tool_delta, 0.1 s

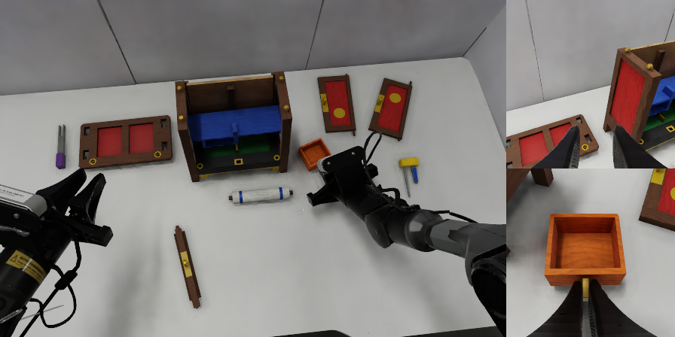R 153 735 292, -32 66 68, 90 0 43, 4. L -229 505 183, 29 33 90, 96 -3 -30, 22. Camera 760, 0 93 37, 100 -1 0

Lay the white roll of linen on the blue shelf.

R524506468500505502496 L496507513508484516503
